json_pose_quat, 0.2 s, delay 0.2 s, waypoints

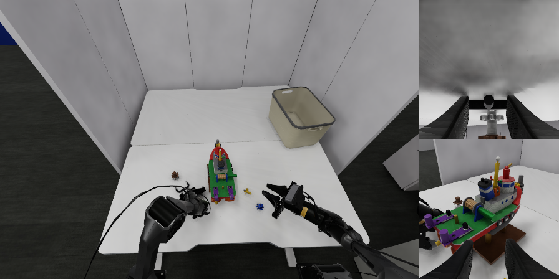R 274 -150 231, 65 72 -23, 74 -67 -1, 31. L 373 200 16, 61 36 -70, -50 86 0, 35. Camera -45 70 929, 65 0 -76, -3 -100 -3
{"right": {"position": [0.274, -0.150, 0.231], "rotation": [0.255, -0.717, -0.316, -0.566], "gripper": 0.031}, "left": {"position": [0.373, 0.200, 0.016], "rotation": [0.372, -0.240, 0.891, 0.101], "gripper": 0.035}}

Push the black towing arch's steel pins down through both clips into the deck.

{"right": {"position": [0.273, -0.150, 0.232], "rotation": [0.257, -0.717, -0.315, -0.566], "gripper": 0.032}, "left": {"position": [0.377, 0.202, 0.013], "rotation": [0.370, -0.247, 0.890, 0.100]}}
